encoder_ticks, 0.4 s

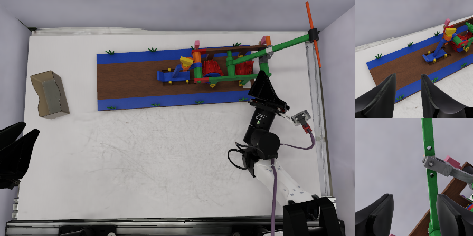R joints 11 111 48 78 31 51, 511 -270 213, 91 -34 23, 1 -55 -84, 47. L joints 10 67 89 -28 36 -2, 340 264 444, 89 -44 -9, -43 -90 9, 23. Camera 310 -6 841, 13 -1 -99, 0 -100 1
2170,3307,2589,2930,2400,2629,47,2160,2816,3062,1732,2455,2027,23

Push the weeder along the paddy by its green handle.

2061,3358,2656,2957,2270,2588,48,2160,2816,3062,1731,2455,2027,24
